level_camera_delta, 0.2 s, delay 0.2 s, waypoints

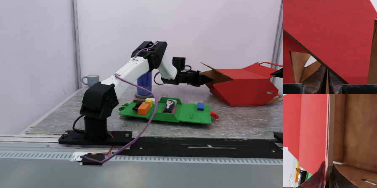R 579 160 917, -65 22 73, 38 92 6, 2. L 352 214 1057, 94 9 33, 9 -100 2, 0. Camera 300, 0 26 96, 100 0 0

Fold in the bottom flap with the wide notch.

R500500500499500501498 L514502502498498500500
